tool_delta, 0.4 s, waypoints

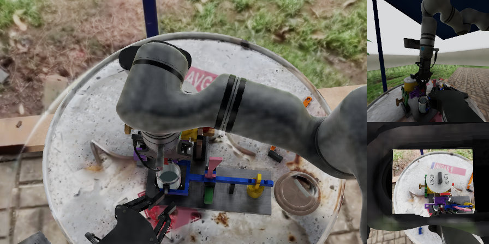R -31 700 344, 0 98 21, 100 2 -8, 9. L -32 671 247, 70 8 71, 71 5 -70, 19. Camera 846, 0 86 51, 100 0 0

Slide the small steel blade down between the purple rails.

R497501513502500500491 L500500500500500500501
